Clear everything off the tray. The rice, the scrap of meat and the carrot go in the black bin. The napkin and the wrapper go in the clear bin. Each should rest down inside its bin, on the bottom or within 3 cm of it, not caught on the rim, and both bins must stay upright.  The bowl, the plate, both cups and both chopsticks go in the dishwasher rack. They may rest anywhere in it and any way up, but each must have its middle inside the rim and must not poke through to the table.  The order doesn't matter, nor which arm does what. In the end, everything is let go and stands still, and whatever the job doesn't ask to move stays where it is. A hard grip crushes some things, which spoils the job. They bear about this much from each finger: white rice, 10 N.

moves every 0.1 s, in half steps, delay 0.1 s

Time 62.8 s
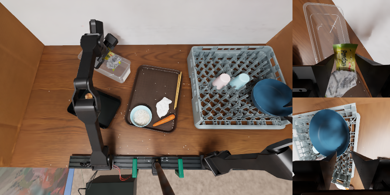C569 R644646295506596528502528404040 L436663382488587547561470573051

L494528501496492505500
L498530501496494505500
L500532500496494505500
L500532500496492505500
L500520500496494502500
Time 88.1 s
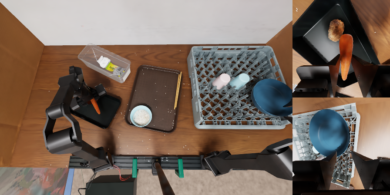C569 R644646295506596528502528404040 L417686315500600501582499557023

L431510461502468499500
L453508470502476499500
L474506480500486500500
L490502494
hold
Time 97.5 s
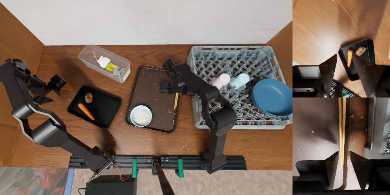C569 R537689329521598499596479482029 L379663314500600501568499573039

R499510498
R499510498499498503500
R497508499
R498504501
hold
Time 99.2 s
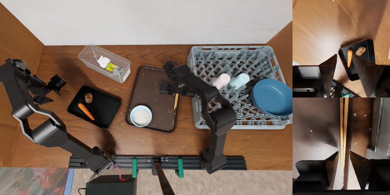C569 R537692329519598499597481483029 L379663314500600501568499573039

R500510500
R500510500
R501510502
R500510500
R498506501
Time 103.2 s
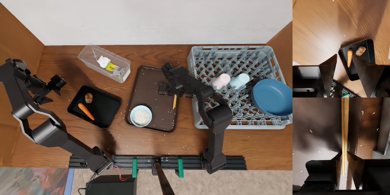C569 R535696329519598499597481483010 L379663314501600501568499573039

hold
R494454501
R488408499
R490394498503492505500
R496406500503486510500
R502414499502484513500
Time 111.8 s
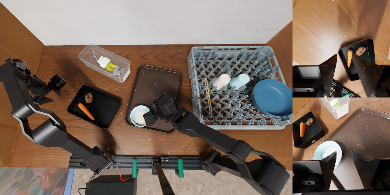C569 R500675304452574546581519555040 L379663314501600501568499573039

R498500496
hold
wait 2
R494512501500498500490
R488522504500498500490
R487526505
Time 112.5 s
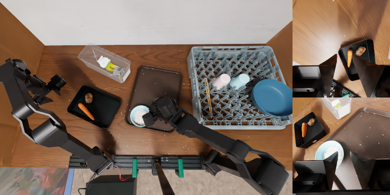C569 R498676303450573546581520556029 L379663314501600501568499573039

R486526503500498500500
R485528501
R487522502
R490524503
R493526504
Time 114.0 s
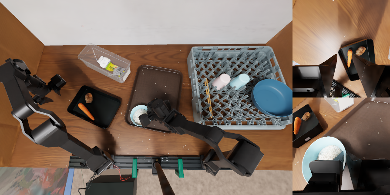C569 R493689305449573545580520557003 L379663314501600501568499573039

R502460499
R502418499
R498434501
R496474502
R498496501
hold
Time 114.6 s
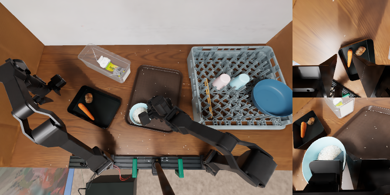C569 R494679305449574545580520557003 L379663314501600501568499573039

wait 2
R487494505503496501497
R454482516513490504497
R411470527527480509497
R369454538540472513497
R339446532550466515497
R325444522556466517497
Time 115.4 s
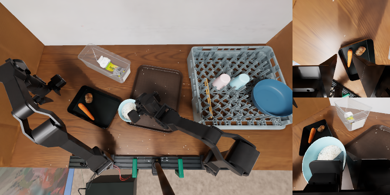C569 R474673311438560550569512572003 L379663314501600501568499573039

R320448504556468518497
R330452488554470522497
R350458473549474522497
R377470466543480518497
R409478466532486515497
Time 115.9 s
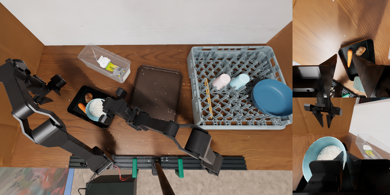C569 R433663309417525550547484587003 L379663314501600501568499573039

R447486475521494510497
R479496490509498504497
R496498500
hold
hold
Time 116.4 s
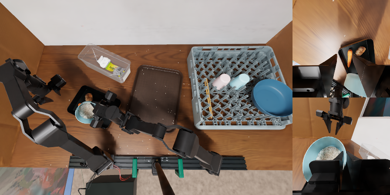C569 R423662306414514549545475586003 L379663314501600501568499573039

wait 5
R500500500529496483497
R500504500561492466497
R499500498579490457497
R501498502578490458497
R500500500576490459497
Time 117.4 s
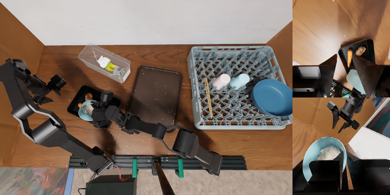C569 R424662306413514548529435571003 L379663314501600501568499573039

R500500500576490459497
R500500500578490458497
R500500500578490458497
R500500500578490458497
R500500500578490458497
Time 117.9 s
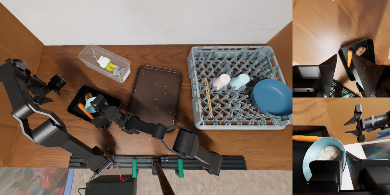C569 R424663308413514547492401515003 L379663314501600501568499573039

R500502500578492458497
R500502500578490458497
R502502504545494475497
R501502502515498490497
hold
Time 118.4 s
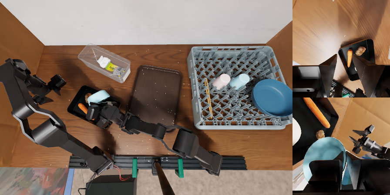C569 R425662309413514547465415461003 L379663314501600501568499573039

hold
R502460499
R504418500
R502438499460506523497
R499478498420510545497
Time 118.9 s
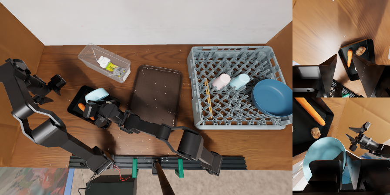C569 R425653309413514547467413464003 L379663314501600501568499573039

R500504500398514554497
R500504500399512553497
R501502502399514553497
R501500502399514553497
R501500502440508533497
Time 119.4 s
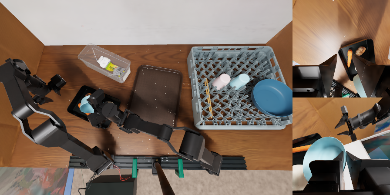C569 R424653307413514548511412546003 L379663314501600501568499573039

R500500500480502510497
hold
hold
hold
hold
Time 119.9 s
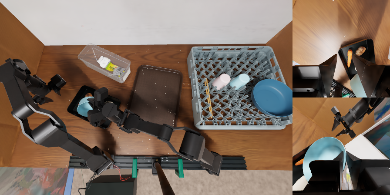C569 R424652307413514548521423560003 L379663314501600501568499573039

R509500509498502501497
R528494533494508501497
R562492569485518501497
R599486602476530501497
R635486624468538503497
R669486629462546506497
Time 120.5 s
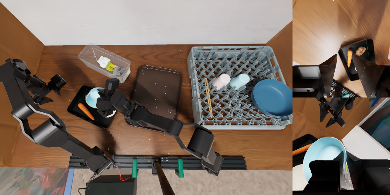C569 R439650322421520558531431565003 L379663314501600501568499573039

R704486627460554509497
R736490616457560513497
R759496590455566518497
R775502560454572524497
R781510523456578529497
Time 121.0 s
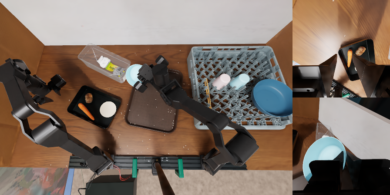C569 R495646350455538581571460558003 L379663314501600501568499573039

R775516486460580532497
R763524452465582533497
R742530424468582534497
R712536401473580534497
R681536388477576534497
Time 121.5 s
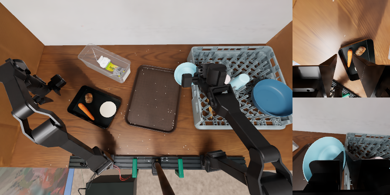C569 R559649341501558582600497501003 L379663314501600501568499573039

R647540383483572533497
R616538385488566529497
R586538396490558525497
R563530412492546520497
R541524434494534514497
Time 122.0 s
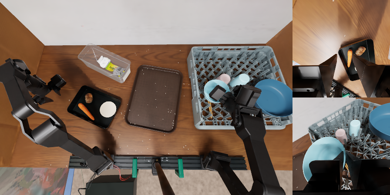C569 R591656315528571565582518445003 L379663314501600501568499573039

R523514461497520508497
R508506485499508503497
R503504496
hold
hold
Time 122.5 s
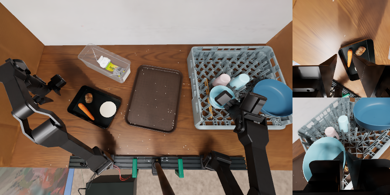C569 R595659308532573560574520435003 L379663314501600501568499573039

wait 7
R500512500
R500524500
R500530500
R501530502
R501522502
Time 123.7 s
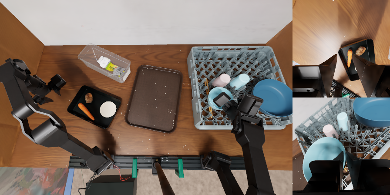C569 R596663308532573560574520435003 L379663314501600501568499573039

R501512502501500502523
R500504500498500501523
R500500500500500500518
hold
hold
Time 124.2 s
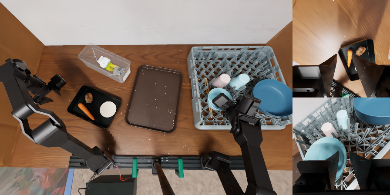C569 R596665308532574560573520435026 L379663314501600501568499573039

hold
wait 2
R490460480
R481416463
R485410465
R496428475
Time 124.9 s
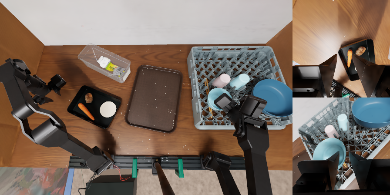C569 R593656304532574560574520436025 L379663314501600501568499573039

R501438479
R499438480
R500462487
R500486496
hold
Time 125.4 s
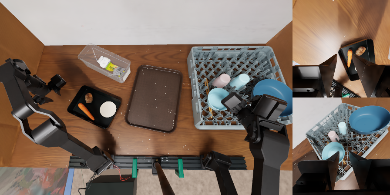C569 R593642300532573560573520435025 L379663314501600501568499573039

hold
hold
hold
hold
hold
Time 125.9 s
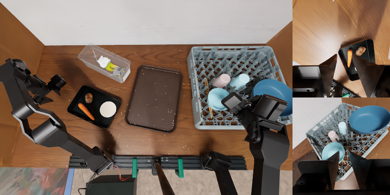C569 R593642300532573560573520435025 L379663314501600501568499573039

hold
hold
hold
hold
hold
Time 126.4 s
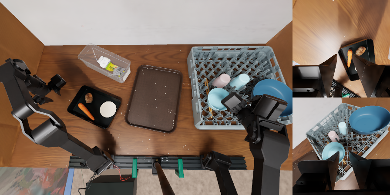C569 R593642300532573560573520435025 L379663314501600501568499573039

hold
hold
hold
hold
hold
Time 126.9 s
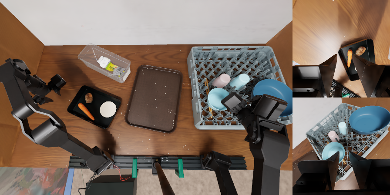C569 R593642300532573560573520435025 L379663314501600501568499573039

done
